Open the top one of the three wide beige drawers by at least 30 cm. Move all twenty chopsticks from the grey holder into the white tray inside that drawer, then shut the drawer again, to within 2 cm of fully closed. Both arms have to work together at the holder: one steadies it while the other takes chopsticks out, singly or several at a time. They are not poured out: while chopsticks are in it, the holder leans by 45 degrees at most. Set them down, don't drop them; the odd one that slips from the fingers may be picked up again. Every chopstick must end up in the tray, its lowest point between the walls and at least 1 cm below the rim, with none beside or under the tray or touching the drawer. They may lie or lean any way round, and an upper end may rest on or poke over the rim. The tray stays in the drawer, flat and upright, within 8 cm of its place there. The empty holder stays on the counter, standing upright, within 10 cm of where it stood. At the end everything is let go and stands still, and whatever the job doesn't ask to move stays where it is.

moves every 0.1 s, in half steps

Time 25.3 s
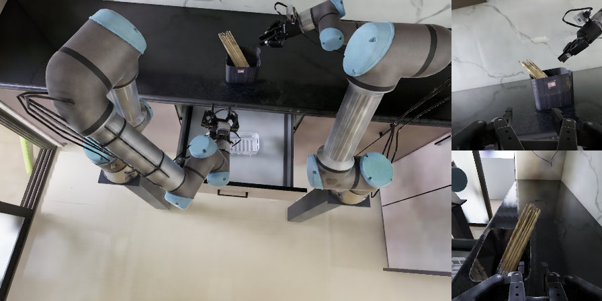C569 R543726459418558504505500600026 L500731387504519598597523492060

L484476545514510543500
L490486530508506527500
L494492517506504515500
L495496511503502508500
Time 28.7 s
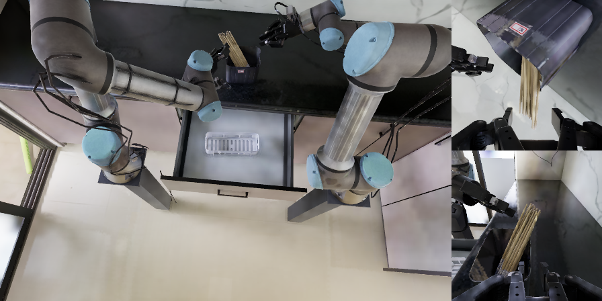C569 R543725459418558504505500600026 L502723449542524588428567516060

hold
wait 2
L502496500
hold
hold
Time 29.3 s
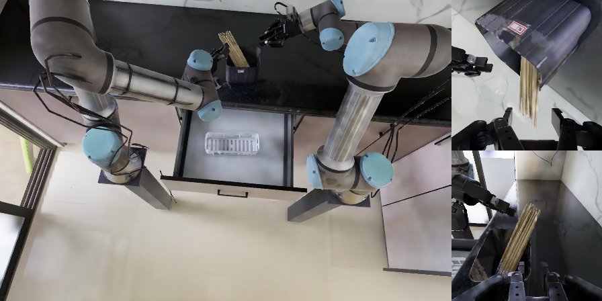C569 R543725459418558504505500600026 L502722449542524588427567516060

hold
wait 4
R492506499 L508504511
R482512500 L513508520500500502500
R474518499 L520510530
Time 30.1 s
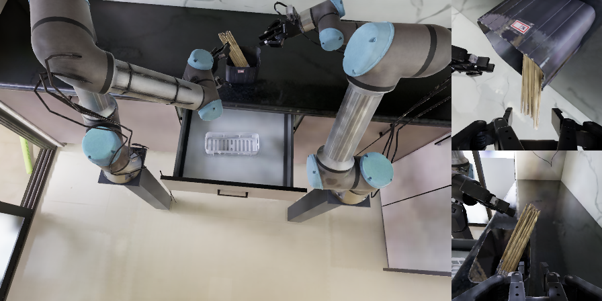C569 R542725459419558504505499600026 L503722450542524588428567516060

R466524501 L521514536503498504500
R464526499 L523514539
R464528499 L523516539503498506500
R464528499 L523516539
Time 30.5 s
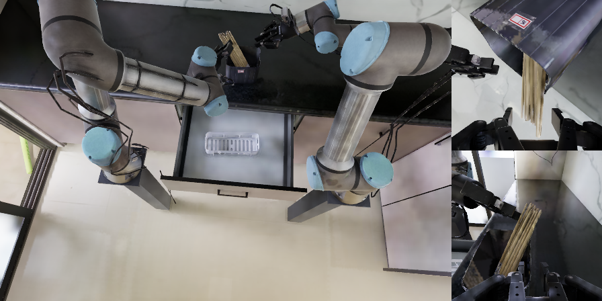C569 R538728459418558504505499600026 L506723454541524588427566516060

R466526499 L523514537
R472522500 L518512530
R476520499 L516512528
R480518501 L514510526
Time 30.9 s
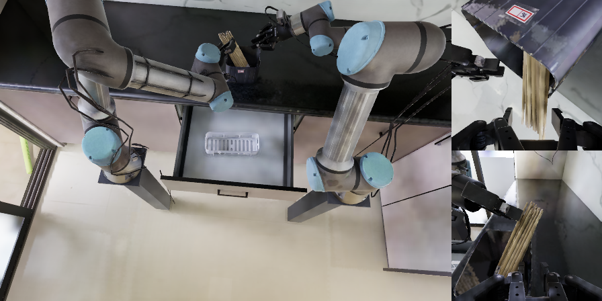C569 R535730459418558504505499600026 L509724458540524588426565516060

R482518500 L512510527
R482516500 L510510527
R484516500 L509510525
R486514500 L507510523
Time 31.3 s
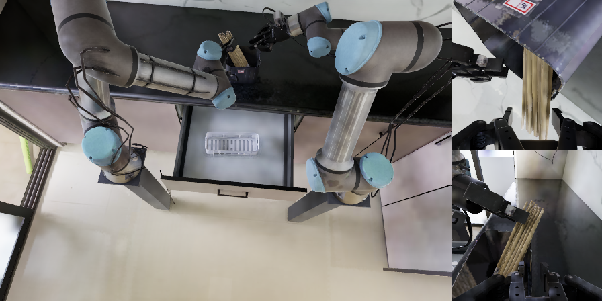C569 R532732459418558504505499600026 L510725461540524588426565516060

R486514500 L507510521
R488512500 L507508519
R488512500 L506508517
R490512499 L504508516
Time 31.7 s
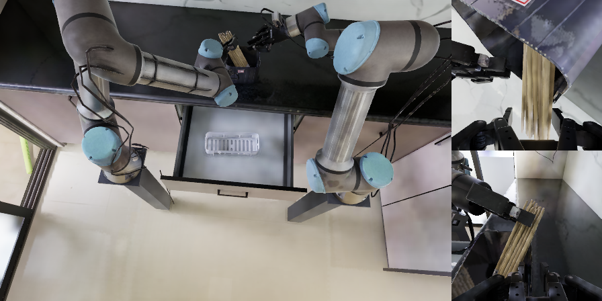C569 R531733459418558504505499600026 L511726463540524588426565516060

R492512499 L504508514
R492510499 L504508512
R492510501 L504506512
R494508501 L503506510
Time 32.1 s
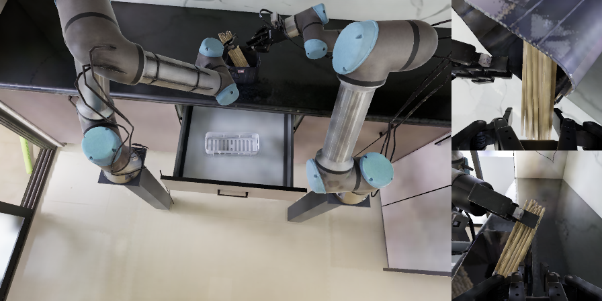C569 R530734459418558504505499600026 L512726465540524588426565516060

R494508501 L501506510
R494508499 L501506510
R494508499 L501506510
R494508499 L501506510
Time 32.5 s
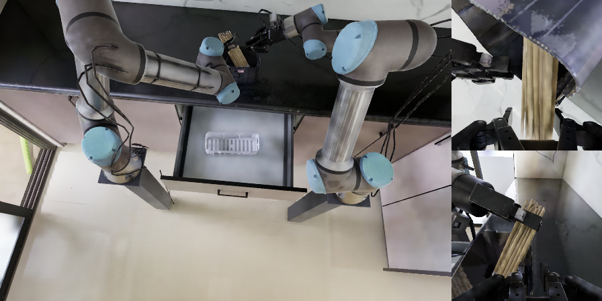C569 R529734459418558504505499600026 L512726466540524588426565516060

R494508499 L501506510
R496508501 L501506508
R496508501 L503506508
R496508501 L503506508
